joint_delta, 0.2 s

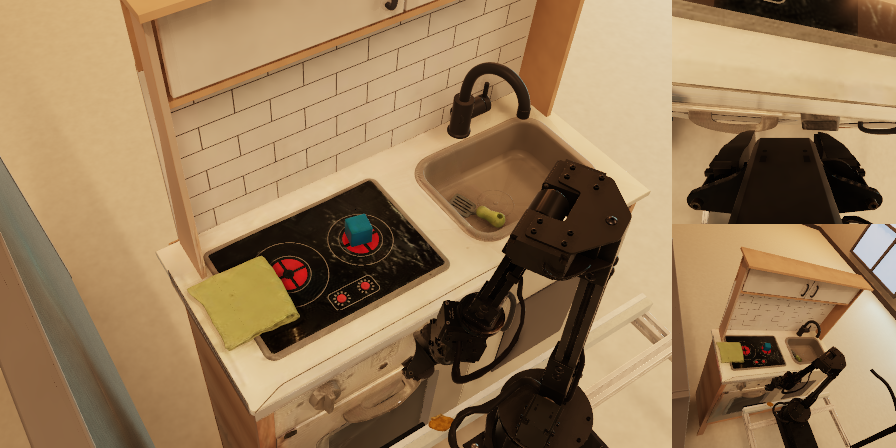R joints 27 3 77 59 -23 -42, 163 22 -36, 44 -17 -88, 9 -97 23, 55. Camera -195 376 799, 55 -33 -76, -50 -86 1

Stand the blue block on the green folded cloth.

R395398509359626576501
